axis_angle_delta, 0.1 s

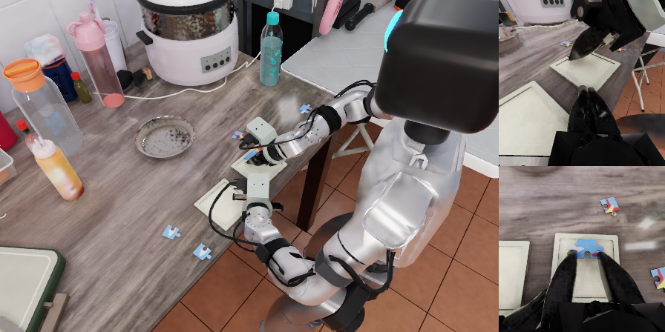R 333 -82 28, 64 -16 -76, -24 -97 0, 28. L 286 -9 12, 41 -84 -36, -90 -44 0, 0. Camera 57 466 741, 30 -56 -78, -88 -47 0

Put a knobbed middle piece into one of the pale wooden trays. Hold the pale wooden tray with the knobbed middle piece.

right position: 0.2 -0.1 -0.6; rotation: 0.03 -0.03 -1.00 0.4; gripper: 2.1
left position: -0.2 0.0 -0.4; rotation: 0.53 0.82 -0.24 1.6; gripper: 0.0
